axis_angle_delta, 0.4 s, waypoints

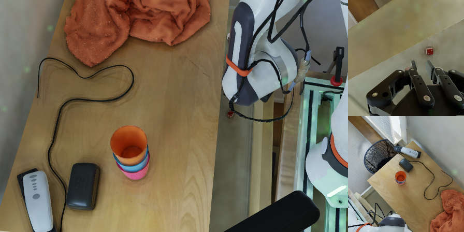R 244 -246 -134, 1 -2 -100, 41 91 -1, 26. Camera 298 394 967, 9 -43 -90, -98 -21 0

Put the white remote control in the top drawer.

position: 1.0 1.4 16.6; rotation: 0.72 0.60 -0.33 1.4; gripper: 2.8
